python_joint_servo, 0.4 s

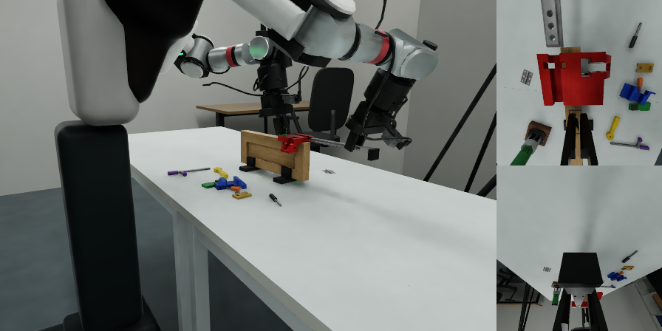R joints -57 -45 14 -54 -78 87 -4, 425 -245 143, -4 34 -94, -99 -12 0, 22. L joints -68 28 -46 -89 48 88 110, 364 2 152, 5 -37 -93, -99 -13 0, 0. Camera -296 -916 328, 49 83 -25, 86 -51 0
right.servo_j([-0.992, -0.793, 0.246, -0.937, -1.355, 1.516, -0.067])
right.gripper.move(0.022)
left.servo_j([-1.183, 0.483, -0.811, -1.556, 0.842, 1.530, 1.923])
left.gripper.move(0.000)

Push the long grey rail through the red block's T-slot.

right.servo_j([-0.980, -0.786, 0.246, -0.973, -1.349, 1.509, -0.039])
right.gripper.move(0.011)
